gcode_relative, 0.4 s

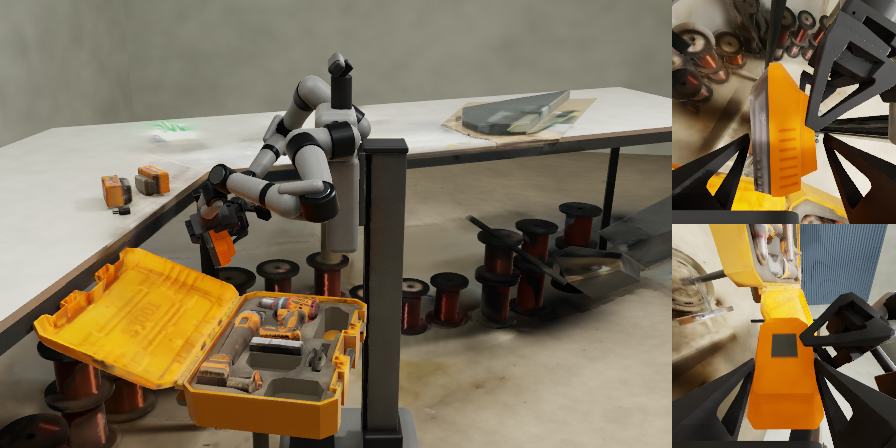R 357 95 985, 17 92 -35, 18 32 93, 70. L 380 140 997, -5 -62 -78, -93 -26 27, 90. Base. Camera 81 2059 1728, -2 -94 -34, -100 2 0

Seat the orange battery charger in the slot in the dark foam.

T1 G91 G1 X0.0 Y0.0 Z0.0 A0.0 B0.0 C0.0 S29.7
T2 G91 G1 X1.1 Y2.0 Z-3.7 A0.8 B-0.5 C-0.3 S90.0
